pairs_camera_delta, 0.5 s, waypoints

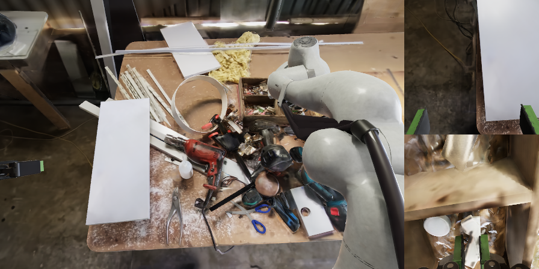R 395 -117 1018, 22 50 84, 8 -87 49, 17. L -410 73 537, -2 3 100, 100 -6 3, 88. Camera 886, 0 -48 -88

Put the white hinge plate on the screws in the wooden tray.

R: position x=+0 y=+1 z=-2 grip=-14 | L: grip=+1
